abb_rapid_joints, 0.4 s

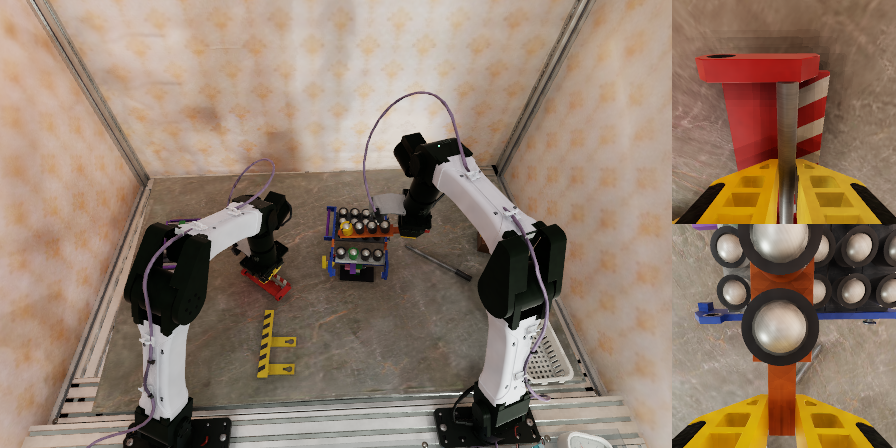R joints 17 114 110 -79 -2 -67, 385 -181 178, 11 7 -99, 99 -11 10, 14. L joints -20 120 88 -59 -1 -74, 356 153 38, -1 2 -100, 77 -63 -2, 9. Camera -119 16 833, 62 -4 -78, -5 -100 2
T_ROB_R: MoveAbsJ [16.6,113.6,109.8,-78.9,-2.0,-66.6], vmax, fine, tool0;
T_ROB_R: g_MoveTo 13.9;
T_ROB_L: MoveAbsJ [-20.0,120.2,87.8,-58.8,-0.6,-74.1], vmax, fine, tool0;
T_ROB_L: g_MoveTo 8.7;

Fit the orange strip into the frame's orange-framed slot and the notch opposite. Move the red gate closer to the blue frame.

T_ROB_R: MoveAbsJ [16.4,115.2,109.1,-78.9,-3.7,-67.3], vmax, fine, tool0;
T_ROB_R: g_MoveTo 0.0;
T_ROB_L: g_MoveTo 0.0;
